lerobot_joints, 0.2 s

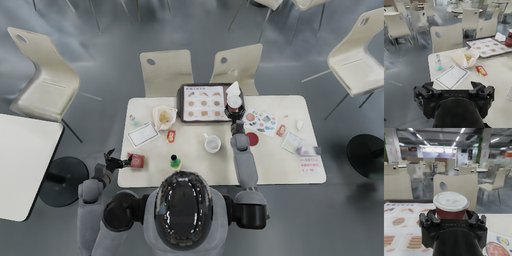R joints -66 72 20 89 19 -15 8, 637 -274 90, 96 -1 -29, -1 -100 0, 81. L joints 129 -70 -75 -135 -28 31 32, 300 347 174, 78 -22 -59, -28 -96 -1, 102. Camera -18 -14 1363, 36 0 -93, 1 -100 1
{"right_j1.pos": -65.7, "right_j2.pos": 72.2, "right_j3.pos": 20.1, "right_j4.pos": 89.4, "right_j5.pos": 19.1, "right_j6.pos": -14.7, "right_j7.pos": 8.1, "right_grip.pos": 80, "left_j1.pos": 128.9, "left_j2.pos": -70.5, "left_j3.pos": -74.7, "left_j4.pos": -135.4, "left_j5.pos": -27.6, "left_j6.pos": 30.8, "left_j7.pos": 31.6, "left_grip.pos": 100}

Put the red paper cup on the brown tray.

{"right_j1.pos": -65.6, "right_j2.pos": 72.4, "right_j3.pos": 20.0, "right_j4.pos": 89.4, "right_j5.pos": 19.0, "right_j6.pos": -14.8, "right_j7.pos": 8.2, "right_grip.pos": 94, "left_j1.pos": 128.9, "left_j2.pos": -70.5, "left_j3.pos": -74.7, "left_j4.pos": -135.4, "left_j5.pos": -27.6, "left_j6.pos": 30.8, "left_j7.pos": 31.6, "left_grip.pos": 100}
